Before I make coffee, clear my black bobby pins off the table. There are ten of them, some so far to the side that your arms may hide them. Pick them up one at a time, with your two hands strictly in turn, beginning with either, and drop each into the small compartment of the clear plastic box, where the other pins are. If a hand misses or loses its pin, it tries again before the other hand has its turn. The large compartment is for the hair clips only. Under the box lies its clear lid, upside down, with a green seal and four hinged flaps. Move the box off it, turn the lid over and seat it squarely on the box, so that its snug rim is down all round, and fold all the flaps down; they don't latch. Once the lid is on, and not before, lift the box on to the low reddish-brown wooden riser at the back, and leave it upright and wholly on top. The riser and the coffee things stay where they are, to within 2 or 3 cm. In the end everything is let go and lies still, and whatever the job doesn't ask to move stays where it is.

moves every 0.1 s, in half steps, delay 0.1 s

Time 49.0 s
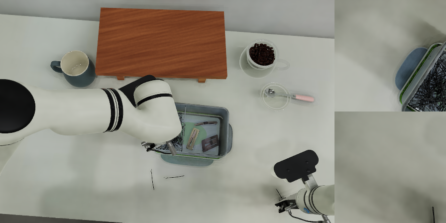C573 R584711258500600500591500541001e616591235 L497689289503600503590496544018e453576278

R500490498 L407492408498528502500
R500478498 L411494408498528502500
R500452500500500500506 L419494415496528502500
R498432504 L426494422496524502500
R495422511 L445496440498518502500
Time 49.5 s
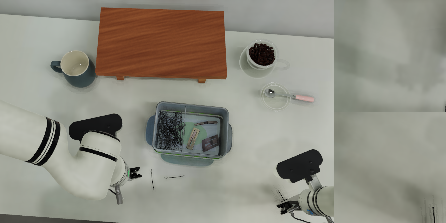C573 R582703258500600500591501540001e618587235 L475688267500600501598499521018e439569279

R491422513 L460498454498512500500
R490442515 L481498478500506500500
R488460516 L491500491
R493480509
R496492504
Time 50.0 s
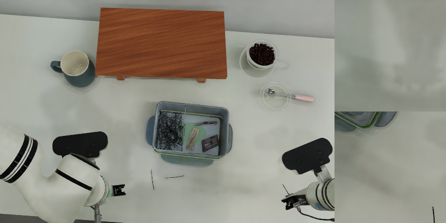C573 R580690261500600500591500541001e619579239 L470688261500600500599500516018e435569279

hold
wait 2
R483500510
R464500520
R432500540
R414498553500500502500
